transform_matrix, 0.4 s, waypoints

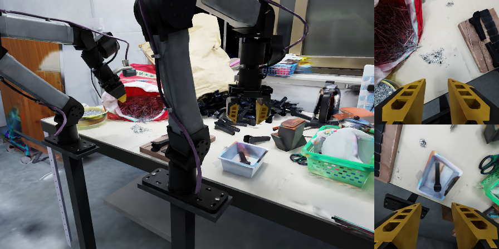R 202 -292 142, -1 0 -100, 49 -87 -1, 50. L 193 182 141, 44 -23 -87, -44 -90 1, 35. Camera -377 -501 337, 78 53 -33, 57 -82 0
right matrix: 0.871 0.492 -0.008 0.202 0.492 -0.871 0.004 -0.292 -0.005 -0.008 -1.000 0.142; gripper: 0.050
left matrix: 0.781 -0.443 0.441 0.193 -0.381 -0.897 -0.225 0.182 0.495 0.008 -0.869 0.141; gripper: 0.035

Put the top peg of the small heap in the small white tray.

right matrix: 0.871 0.491 -0.004 0.202 0.491 -0.871 0.010 -0.291 0.001 -0.011 -1.000 0.146
left matrix: 0.782 -0.443 0.439 0.193 -0.381 -0.896 -0.226 0.182 0.494 0.010 -0.869 0.141; gripper: 0.036
